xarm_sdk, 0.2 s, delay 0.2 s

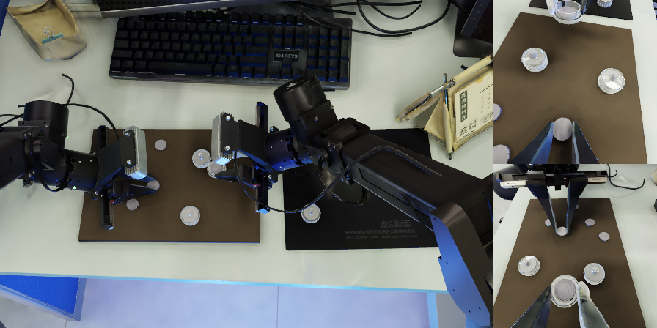R 346 59 75, -1 83 -56, 100 1 -1, 26. L 330 185 35, 10 -76 -65, -98 -17 5, 19. Camera 23 -9 861, 38 4 -92, 3 -100 -3
right.set_servo_cartesian([346.4, 59.4, 75.4, -178.9, -56.0, 89.4])
right.set_gripper_position(251)
left.set_servo_cartesian([330.0, 184.7, 34.6, 175.4, -49.5, -76.5])
left.set_gripper_position(181)

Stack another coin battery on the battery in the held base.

right.set_servo_cartesian([346.3, 59.7, 75.5, -178.9, -56.0, 89.5])
right.set_gripper_position(149)
left.set_servo_cartesian([339.7, 143.8, 95.0, 177.9, -54.2, -84.6])
left.set_gripper_position(112)
